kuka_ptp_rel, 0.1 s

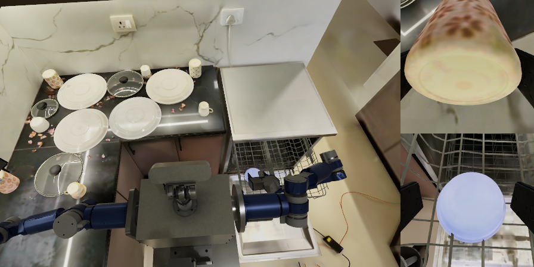R joints -51 37 -23 -111 -25 62 114, 310 -404 -255, 67 4 -74, 6 -100 0, 86. L joints -34 -11 -7 -98 -66 115 135, 215 830 139, 19 36 -91, -88 47 1, 81. Camera -167 -45 1032, 53 -2 -85, -6 -100 -1

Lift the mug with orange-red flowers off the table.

L: PTP_REL {A1 0.03, A2 -0.12, A3 0.05, A4 -0.11, A5 -0.03, A6 -0.04, A7 -0.03}
L: GRIP(40.7)
